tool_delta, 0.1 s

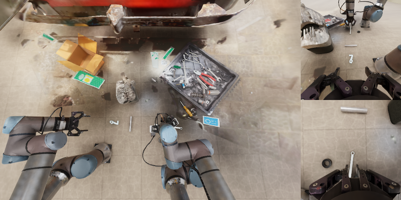R 66 764 -81, 0 100 0, 1 0 100, 29. L -438 663 -53, 58 81 -4, -7 0 -100, 88. Camera 819, -3 99 16, 100 3 0

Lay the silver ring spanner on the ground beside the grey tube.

R484491508501500514501 L500500500500500500499
